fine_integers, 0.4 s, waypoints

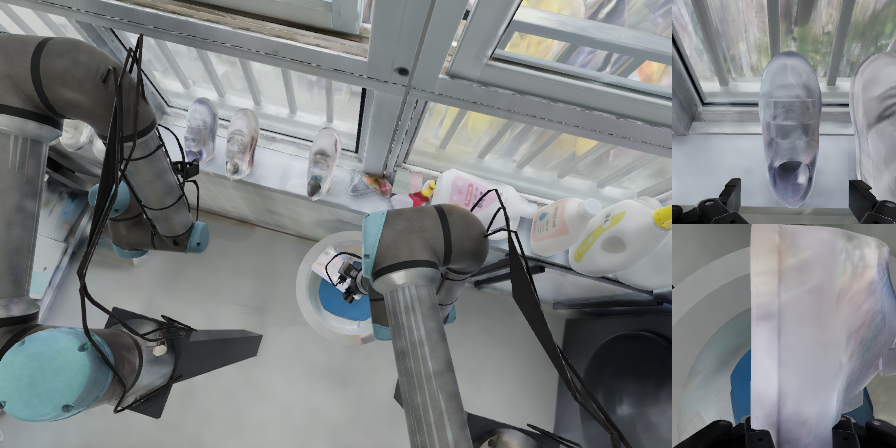R 312 -5 -176, 0 27 -96, 96 -28 -8, 42. L 492 550 127, 68 3 -73, 2 -100 -2, 87. Camera 155 3 1097, 26 7 -96, 27 -96 0
31200,-460,-17627,-23407,-17320,-2412,4176,49214,55006,12749,-28979,-125,-11463,8737

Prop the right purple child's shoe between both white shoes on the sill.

32103,3748,-9102,-17165,-22927,-6193,206,49261,54980,12748,-28912,-136,-11496,8732
